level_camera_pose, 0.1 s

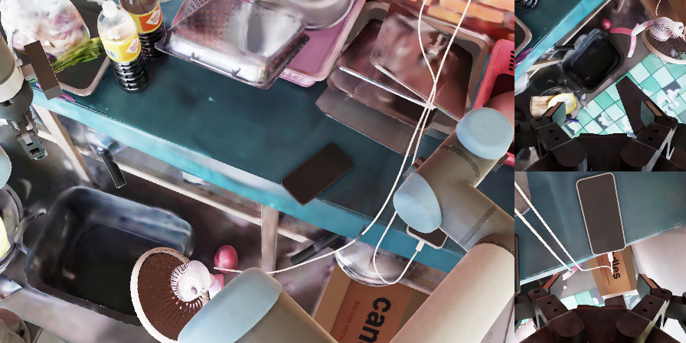R 322 1085 430, -1 100 1, 73 1 -68, 85. L -380 951 510, -1 100 -1, 45 0 -89, 85. Camera 1253, 0 91 42, 100 0 0
R580771358499600501573501432085 L405738377499600499545500411085

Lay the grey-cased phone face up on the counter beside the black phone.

R591794368500600500583500444085
